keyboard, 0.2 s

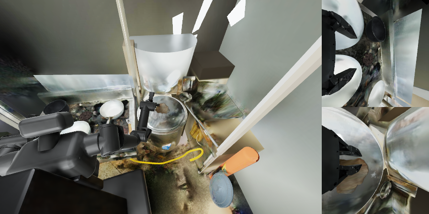R -38 948 880, 31 69 65, 94 -11 -33, 33. L -905 850 573, 2 59 81, 100 0 -2, 108. Camera 1025, 0 75 67, 100 0 0

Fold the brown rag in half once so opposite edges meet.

R> a3 r14 w1 k2 l5
